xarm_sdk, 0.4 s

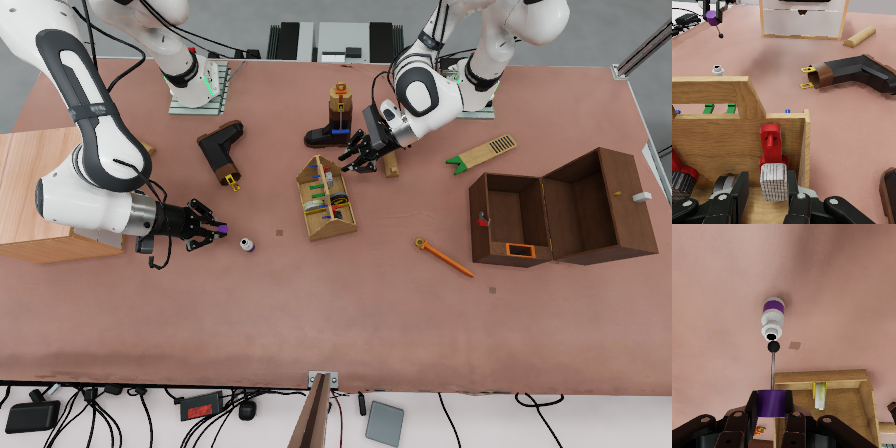R 600 -280 184, -10 60 -80, -99 -16 0, 25. L 374 50 153, 19 -79 -58, -97 -24 0, 36. Camera 836 32 936, -32 -1 -95, -2 100 0
right.set_servo_cartesian([600.0, -280.0, 183.7, 179.9, 37.3, -81.0])
right.set_gripper_position(240)
left.set_servo_cartesian([373.8, 49.7, 152.5, 179.6, -54.2, -75.9])
left.set_gripper_position(344)

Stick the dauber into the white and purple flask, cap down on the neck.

right.set_servo_cartesian([604.1, -262.3, 161.1, 180.3, 57.9, -80.4])
right.set_gripper_position(4)
left.set_gripper_position(340)
